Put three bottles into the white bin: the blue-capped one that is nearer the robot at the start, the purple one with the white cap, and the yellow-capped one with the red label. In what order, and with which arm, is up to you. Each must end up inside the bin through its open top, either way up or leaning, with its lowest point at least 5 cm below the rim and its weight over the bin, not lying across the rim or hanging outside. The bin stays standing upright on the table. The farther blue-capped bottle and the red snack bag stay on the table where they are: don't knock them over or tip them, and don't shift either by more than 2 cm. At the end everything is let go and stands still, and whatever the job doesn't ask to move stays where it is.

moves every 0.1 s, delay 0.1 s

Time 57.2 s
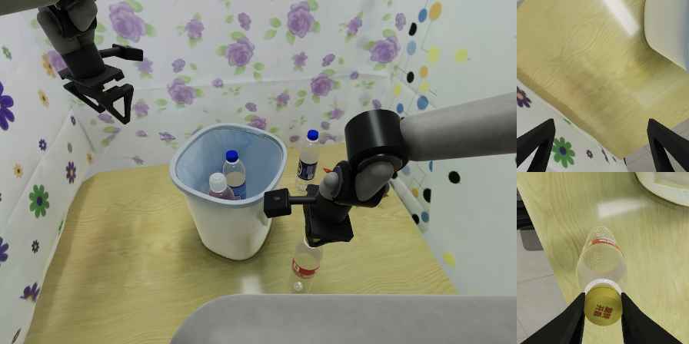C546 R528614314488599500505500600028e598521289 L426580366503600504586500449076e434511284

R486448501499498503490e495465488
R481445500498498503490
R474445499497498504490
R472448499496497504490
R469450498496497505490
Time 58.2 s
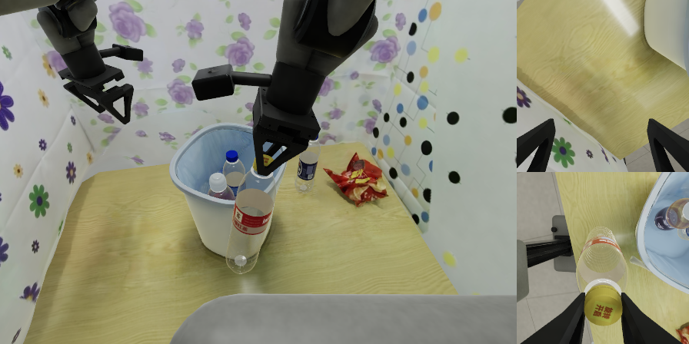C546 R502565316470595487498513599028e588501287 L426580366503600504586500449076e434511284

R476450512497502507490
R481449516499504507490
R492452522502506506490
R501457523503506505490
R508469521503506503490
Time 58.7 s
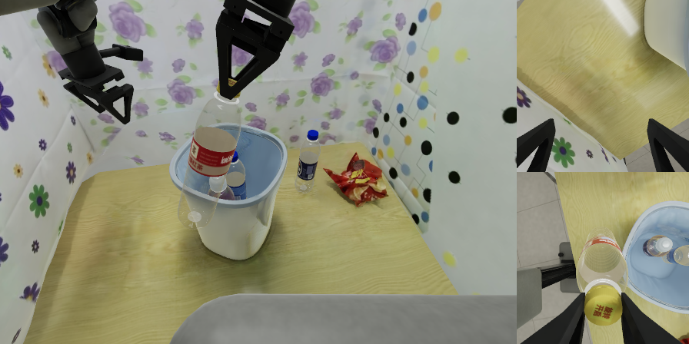C546 R493541324457589487502515599028e582496287 L426580366503600504586500449076e434511284

R510477517503505502490
R508488508502503500490
R504493503
R501496499
R501496499
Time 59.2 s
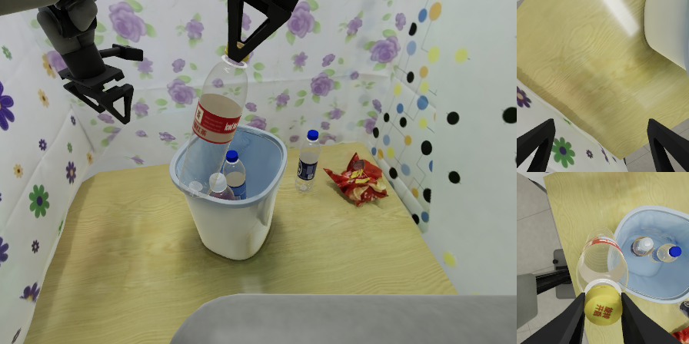C546 R495535330454589492507512599028e582494285 L426580366503600504586500449076e434511284

R500496499
R500496499
R500497499
R500497499
R500498499
R500498500
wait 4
R503502505500501499490
R505505510501502498490
R509513519502503496490
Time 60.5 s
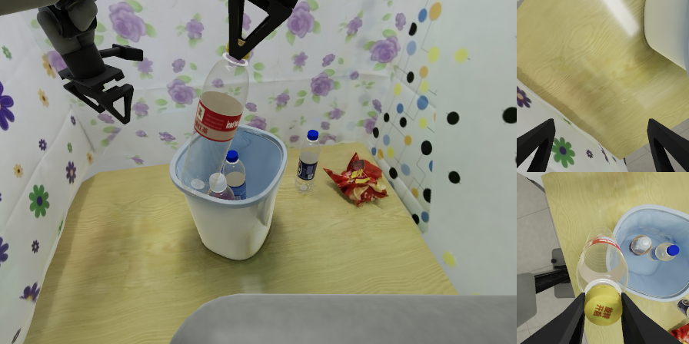C546 R496534331455589494508511599028e582494285 L426580366503600504586500449076e434511284

R512520525502504495490
R507516518501503496490
R504519515500502496490
R504524518501502495490
R506530521501503495490
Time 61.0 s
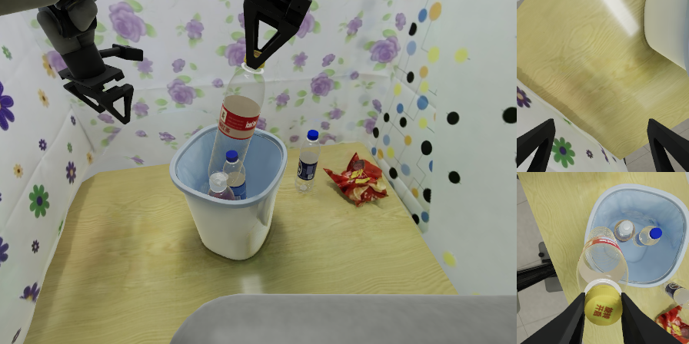C546 R501542341463593500515506599028e580496288 L426580366503600504586500449076e434511284

R504533519501502495490
R502534517501501495490
R500534515500501495490
R499535514500501496490
R498536512501500496490
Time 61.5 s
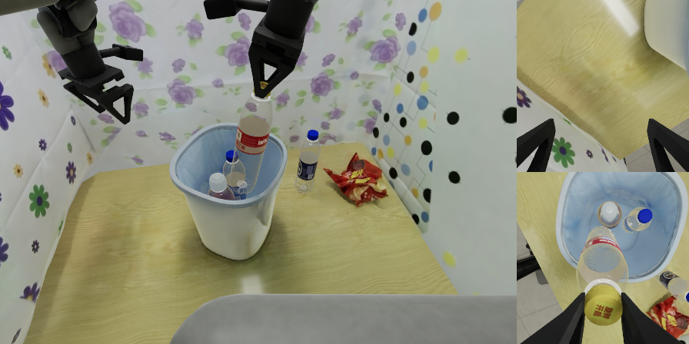C546 R503558350472596502519504598028e576502294 L426580366503600504586500449076e434511284

R498537510500499496490
R497537508500499496490
R496537508500500497490
R495537506500499497490
R495538505500499497490
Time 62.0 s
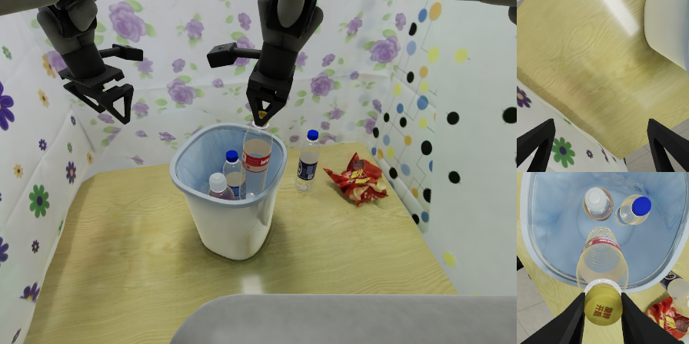C546 R503576354479598503520502598028e572510300 L426580366503600504586500449076e434511284

R494538504500499497490
R494538504
R494538503500498498490
R495538502
R494533500499499498490
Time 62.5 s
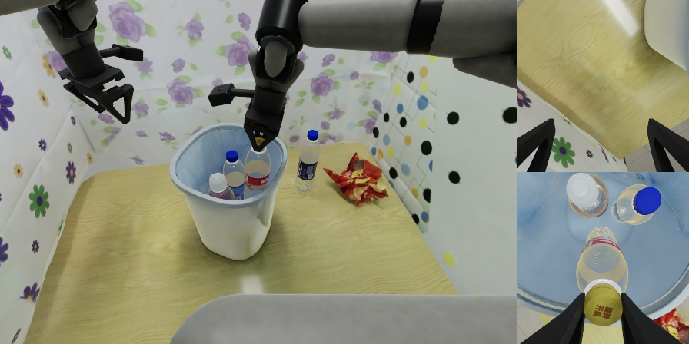C546 R502595357485599503519500598028e568519305 L426580366503600504586500449076e434511284

R494529500
R495524500500499499490
R496522499
R496515499
R497512500
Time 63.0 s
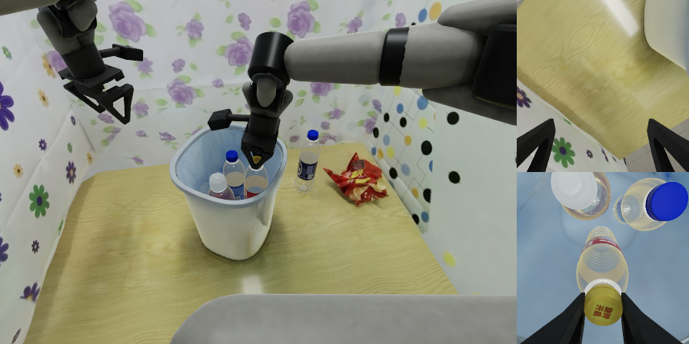C546 R501607357487599501519501598028e565526308 L426580366503600504586500449076e434511284

R497511500
R498512500
R498510500500499500490
R497508500
R497508499
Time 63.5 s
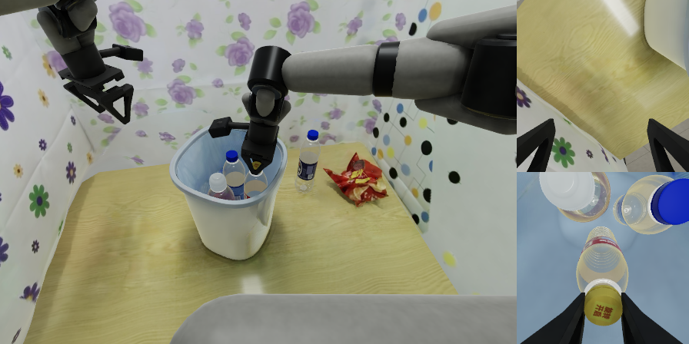C546 R501612358487599502518501598028e564529308 L426580366503600504586500449076e434511284

R497509499
R499508500
R498504500500499500526
R498502499500499500526
R498501499501499500523e502505501
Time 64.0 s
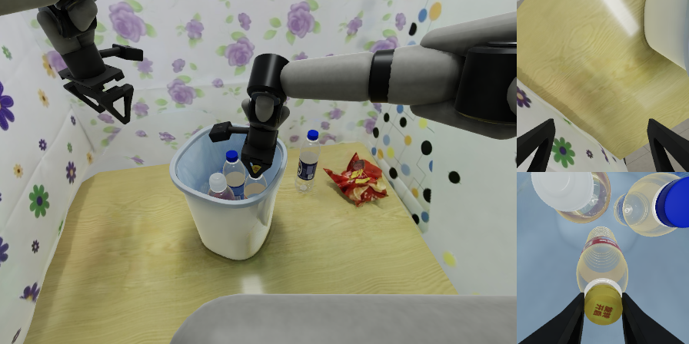C546 R501614358488599502518501598039e564531309 L426580366503600504586500449076e434511284

R498501499501499500505e502505501
R498501497
hold
hold
hold
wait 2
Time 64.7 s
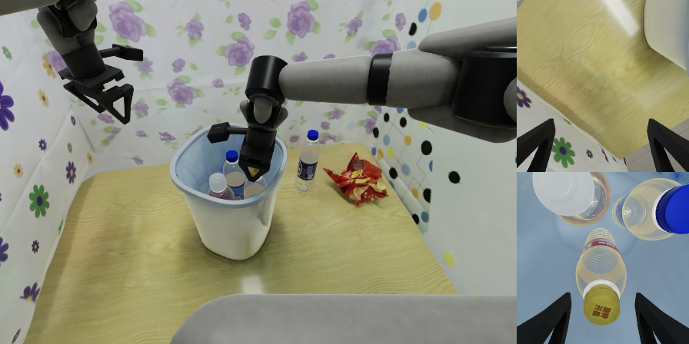C546 R500615358488599503517499599052e564532309 L426580366503600504586500449076e434511284

hold
R501492501
R502486501
R505471502
R508459502500501500500
R513448502501502500500
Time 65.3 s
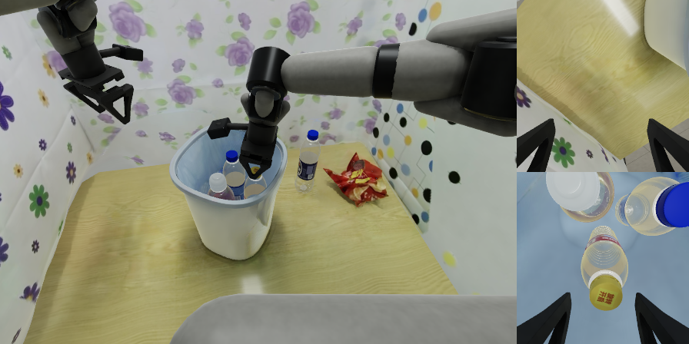C546 R501609357488599501517501599052e565528308 L426580366503600504586500449076e434511284

R518444501501503500500
R524446500501504499517
R528450500501504499517
R526462498500503499520
R523470499501503499512
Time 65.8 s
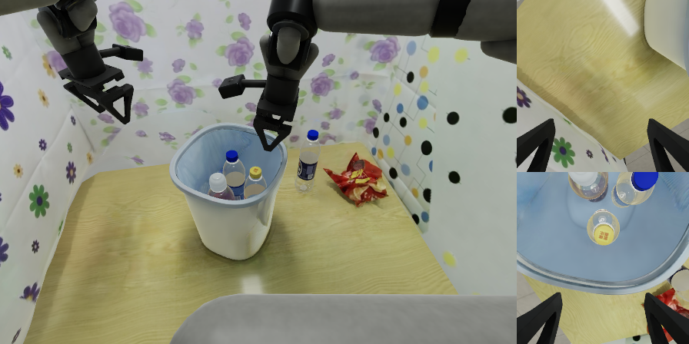C546 R510586356488599502521501598070e572514302 L426580366503600504586500449076e434511284

R513483499500502500506
R505492500
R500496500
R499497500
R499497499
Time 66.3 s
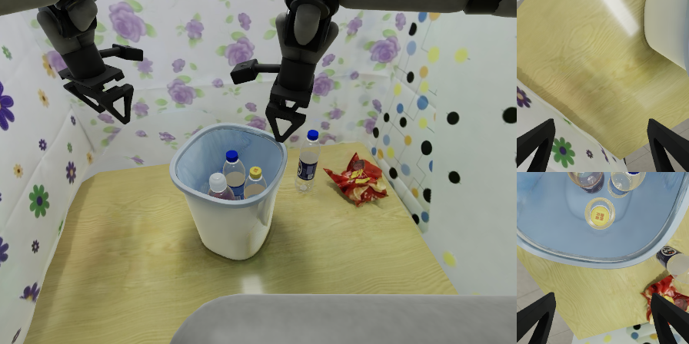C546 R515581356489599502523500597078e575509299 L426580366503600504586500449076e434511284

R499497499
R500497500
R500497501
R500498501
hold
R500498500
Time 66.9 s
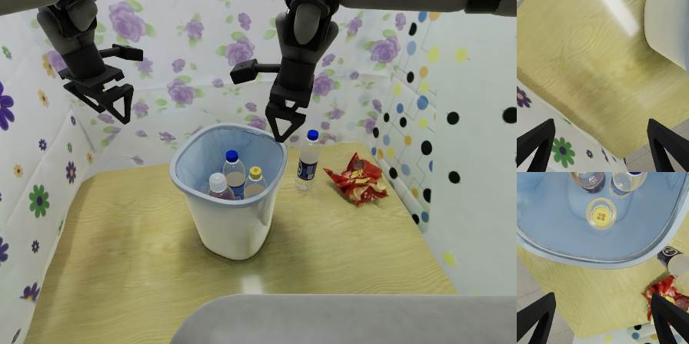C546 R515580355489599502523501597078e575509299 L426580366503600504586500449076e434511284

hold
hold
hold
hold
hold
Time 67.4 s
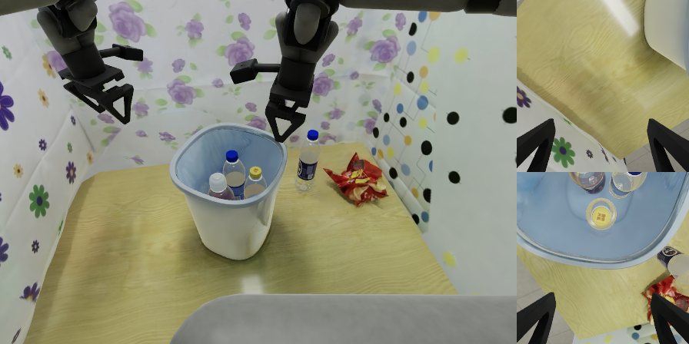C546 R515580355489599502523501597078e575509299 L426580366503600504586500449076e434511284

hold
hold
hold
hold
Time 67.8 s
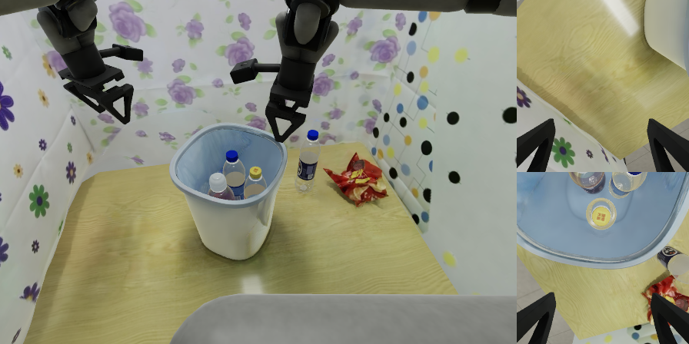C546 R515580355489599502523501597078e575509299 L426580366503600504586500449076e434511284

hold
hold
hold
hold
hold
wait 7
done
